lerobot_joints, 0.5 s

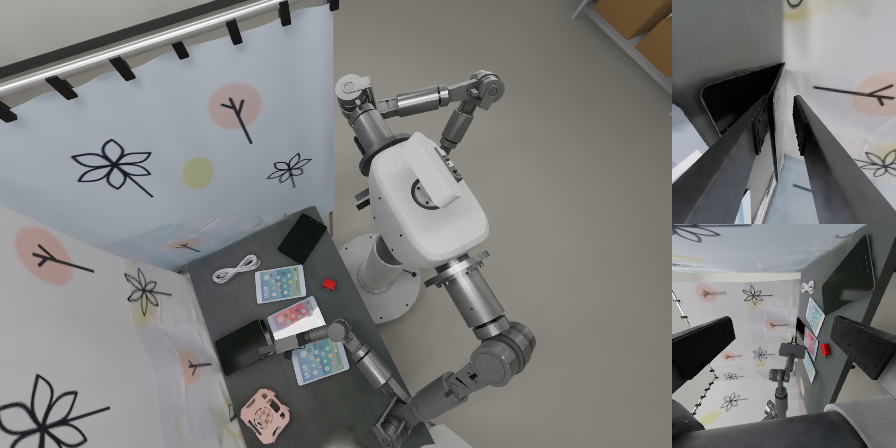R joints 163 111 -132 121 -32 53 -113, 60 -196 216, 99 7 -12, -12 0 -99, 94. L joints -126 -76 -12 93 31 -65 6, 601 128 67, 93 -16 -32, 33 -1 94, 21. Camera 346 200 1302, -14 -31 -94, -90 43 0
{"right_j1.pos": 163.4, "right_j2.pos": 111.4, "right_j3.pos": -132.5, "right_j4.pos": 120.7, "right_j5.pos": -31.7, "right_j6.pos": 53.3, "right_j7.pos": -113.1, "right_grip.pos": 100, "left_j1.pos": -126.1, "left_j2.pos": -76.3, "left_j3.pos": -12.5, "left_j4.pos": 93.4, "left_j5.pos": 31.3, "left_j6.pos": -65.1, "left_j7.pos": 5.6, "left_grip.pos": 23}

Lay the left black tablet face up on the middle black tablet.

{"right_j1.pos": 163.4, "right_j2.pos": 111.4, "right_j3.pos": -132.5, "right_j4.pos": 120.7, "right_j5.pos": -31.7, "right_j6.pos": 53.3, "right_j7.pos": -113.1, "right_grip.pos": 100, "left_j1.pos": -129.7, "left_j2.pos": -76.3, "left_j3.pos": -13.2, "left_j4.pos": 94.1, "left_j5.pos": 20.2, "left_j6.pos": -67.1, "left_j7.pos": 12.0, "left_grip.pos": 99}
